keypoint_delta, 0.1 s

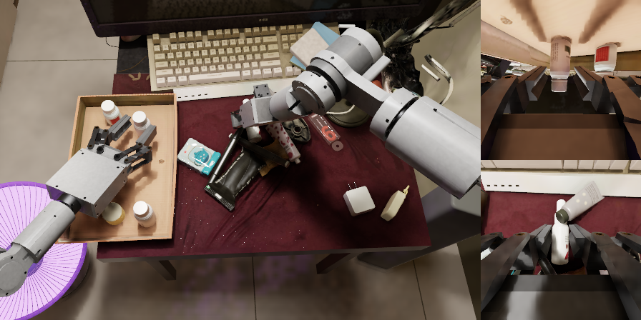R 50 732 410, -16 90 40, 97 7 23, 27. L -174 702 370, 37 36 86, -92 4 38, 44. Camera 756, 3 92 40, 100 -4 0

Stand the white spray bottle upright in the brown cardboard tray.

R500489498506500502494499500 L497492492495501501503501497
